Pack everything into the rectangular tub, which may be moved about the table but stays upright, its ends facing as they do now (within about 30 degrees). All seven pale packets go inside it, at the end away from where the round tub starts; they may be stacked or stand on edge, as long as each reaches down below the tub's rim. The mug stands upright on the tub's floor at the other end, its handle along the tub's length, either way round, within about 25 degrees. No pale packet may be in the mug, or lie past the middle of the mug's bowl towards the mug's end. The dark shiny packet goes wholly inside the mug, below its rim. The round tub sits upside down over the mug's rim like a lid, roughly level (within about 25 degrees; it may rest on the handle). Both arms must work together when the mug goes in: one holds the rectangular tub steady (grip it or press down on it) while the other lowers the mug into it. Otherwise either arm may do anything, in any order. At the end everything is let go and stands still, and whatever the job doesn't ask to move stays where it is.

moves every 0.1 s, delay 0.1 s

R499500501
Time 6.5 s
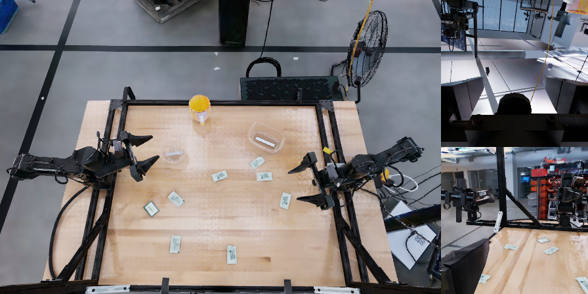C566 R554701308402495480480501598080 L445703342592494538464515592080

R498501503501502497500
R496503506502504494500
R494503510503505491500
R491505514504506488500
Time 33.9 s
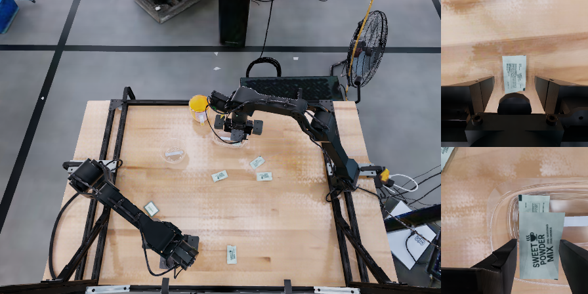C566 R516742372501600503401500516033 L458753269498600500600502491054

R501514500 L501503500
R501515501 L499504500
R501511501 L500503500
R501508500 L501503500
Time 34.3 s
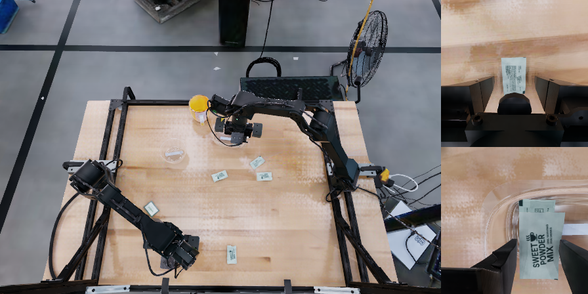C566 R516747372501600503401500516033 L458754269498600500600502492054

R501508500 L500505500
R501506500500500500514 L500503500500500500472
R500502500500500500508 L500502500501500500472
L499502500501500500482
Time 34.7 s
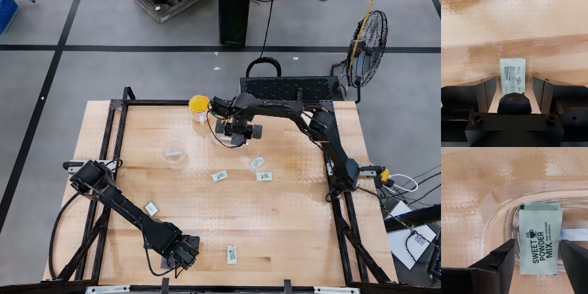C566 R516750372501600503401500516039 L458755269499600500600501492039

hold
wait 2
L500501500500500500506
R500494501
R499490501
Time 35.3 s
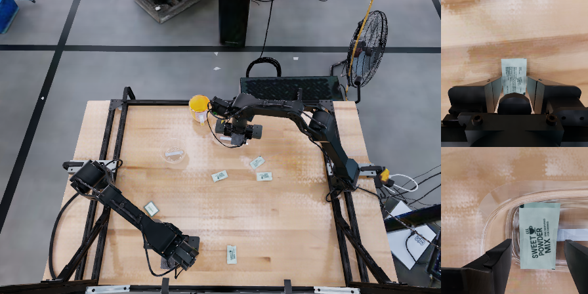C566 R516750372501600503401500516041 L458755269499600501600501491032

R498488500
R499492500
R500492500
R500492500
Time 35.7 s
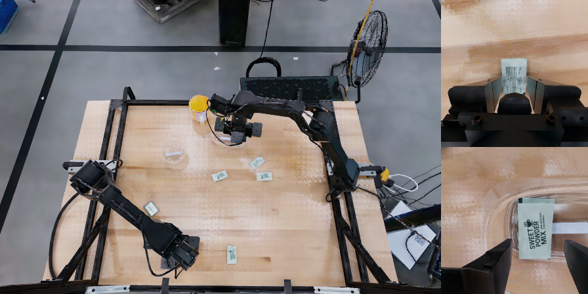C566 R516746373501600503401501516041 L458755269499600501600501491032

R500491500
R499492500
R499492500
R499491500500500500515 L499495501
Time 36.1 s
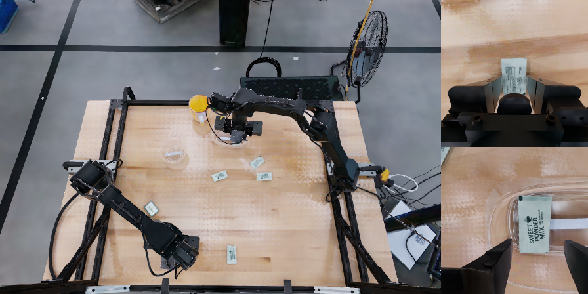C566 R516743372501600503401501516041 L458755269499600501600501491031

R501491500500500500515 L499489501
R500490500500500500510 L500486501
R500490500 L501484499
R500493500 L500490499
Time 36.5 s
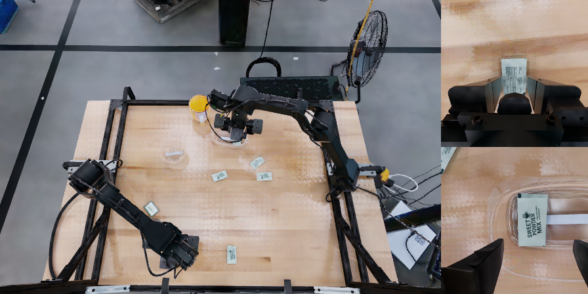C566 R515739373501600503401500516055 L458752269498600501600502491031

L500496499
hold
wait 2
R497500496
R490499481500499501500
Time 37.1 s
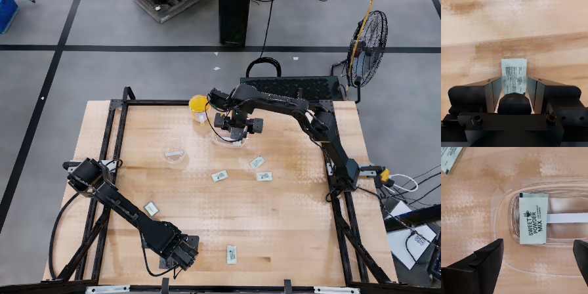C566 R516738372501600502401501515055 L458750269499600501600502491031

R482496461499497502500
R476495439498496502500
R474494422498495502500
R478493407497494501500
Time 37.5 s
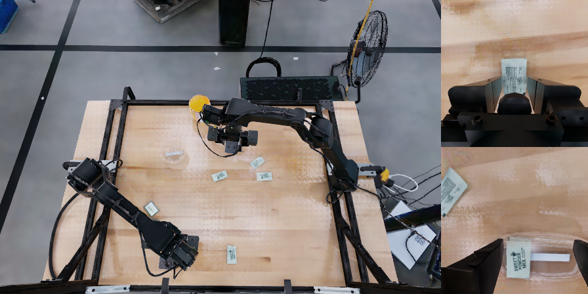C566 R508737354499600501401499511055 L458750269499600501600501491031

R485492395496493501500
R495491388496493501500
R506492386496493500500
R517491387496493500500
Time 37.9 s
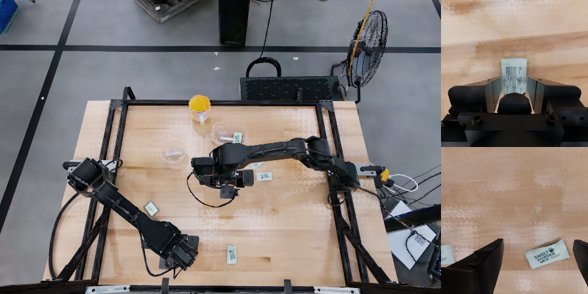C566 R503734312498600497400498501055 L458750269499600501600501491031

R528491393496493499500
R536492404496493499500
R538493419497494499500
R537495436498496498500
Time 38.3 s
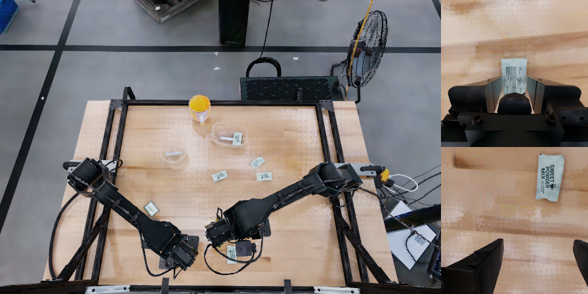C566 R515731270499600492400498491055 L458750269499600501600501491031

R530495453498497498500
R519497473
R507500491
hold
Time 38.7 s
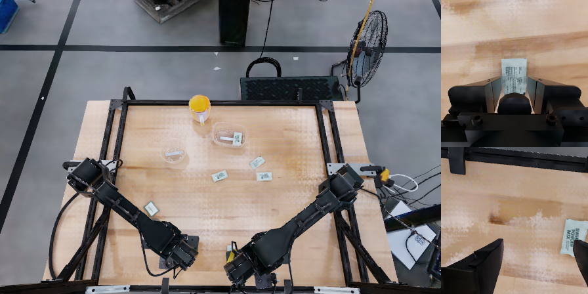C566 R525729253501600490401500487055 L458750269499600501600501491031

hold
hold
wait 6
L504499502
L514497507499501499500
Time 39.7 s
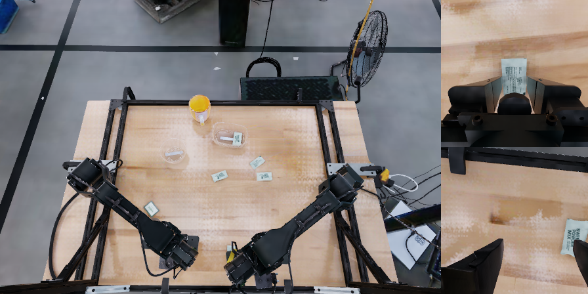C566 R525729253501600490401500488055 L458750269499600501600501491031

L527496514497501498500
L540494523496501498500
L551491532496501496500
L558489543496501495500
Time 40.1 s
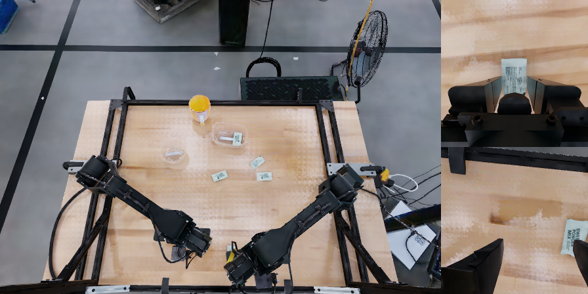C566 R525729254501600490401500488055 L471748275502600496600498491031

L561488556496501493500
L561487569496501492500
L558486581498501491500
L552486590499502490500
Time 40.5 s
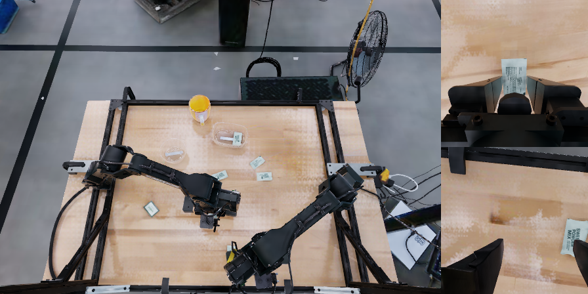C566 R525729254501600490401500488055 L495744299511599490599488490031

L543486596501502490500
L533485599502501489500
L523486598504501490500
L514488592504501491500
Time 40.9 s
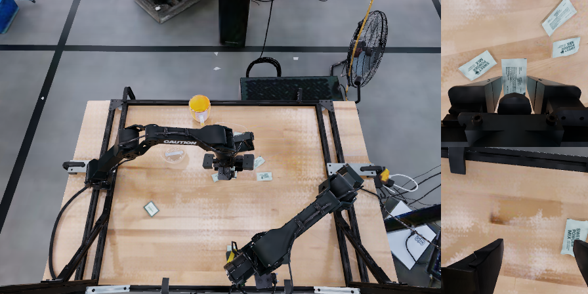C566 R525729254501600490401500488055 L512739337525596490596474488031

L506489582505501492500
L500492569505500494500
L497493550504500496500
L497496530502500497500
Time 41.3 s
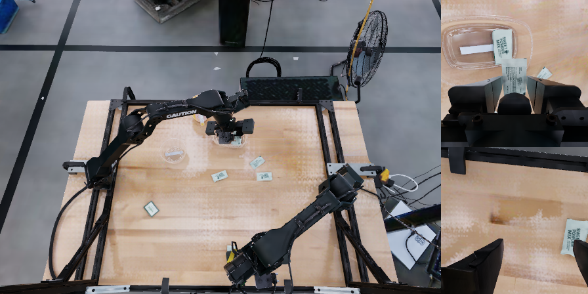C566 R525729254501600490401500488055 L514735370535593495592464486031

L499499511
hold
hold
hold
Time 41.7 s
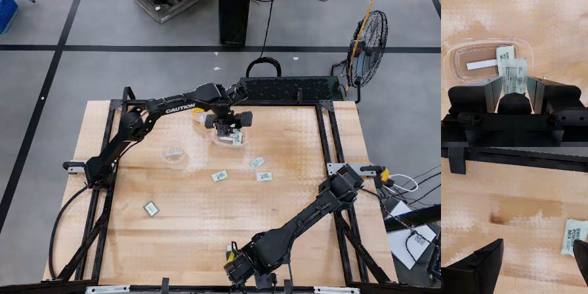C566 R525729254501600490401500488055 L514735373537593495592463485031

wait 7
R489511502499502500500
R463539509497507500500
R444561517495511500500
R453555518496510500500
R478526510498505501500
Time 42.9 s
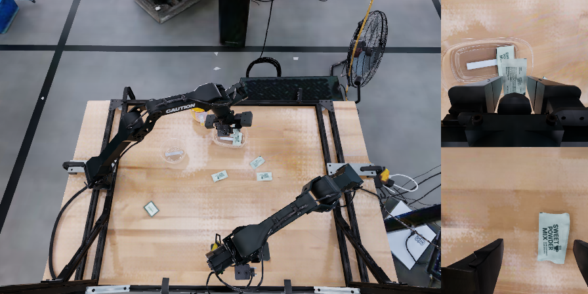C566 R511746258500599486400500498055 L514735373537593495592463485031

R495504500
R501499498
hold
hold
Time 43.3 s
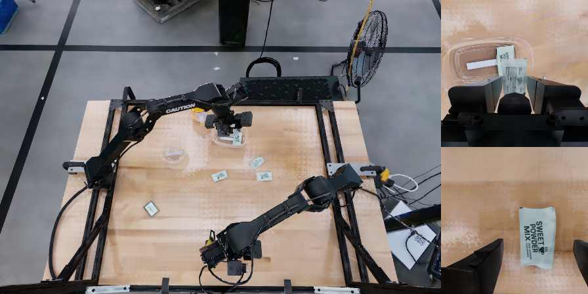C566 R508749259499599485400499500055 L514735373537593495592463485031

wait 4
R500503500 L502505499
R500508500 L503511499
R500510500 L504515499
R500509500 L503515499
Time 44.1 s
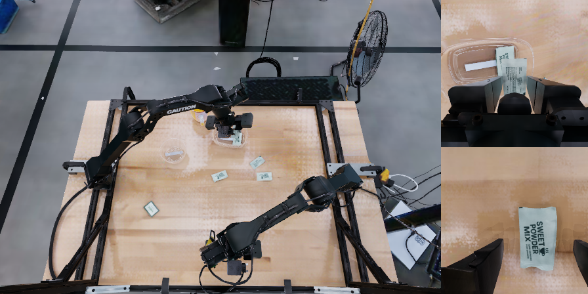C566 R508751259499599485400499500055 L515737373537593495592463485031

R500507500 L503514500
R500505500 L504515500
R500504500 L505515499
R500503500 L504513499
